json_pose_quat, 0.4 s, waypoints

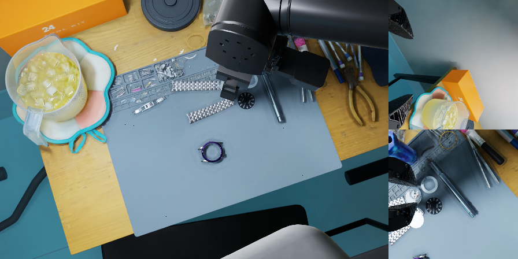R 422 -94 20, -1 0 -100, -87 49 1, 28. L 376 446 167, 75 -29 -59, -38 -92 -3, 92. Camera 192 19 962, 16 -3 -99, -17 -99 0
{"right": {"position": [0.422, -0.094, 0.020], "rotation": [0.002, 0.503, -0.865, -0.003], "gripper": 0.028}, "left": {"position": [0.376, 0.446, 0.167], "rotation": [0.077, 0.874, -0.180, 0.446], "gripper": 0.092}}

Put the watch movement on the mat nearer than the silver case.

{"right": {"position": [0.423, -0.095, 0.014], "rotation": [0.002, 0.503, -0.864, -0.003]}}
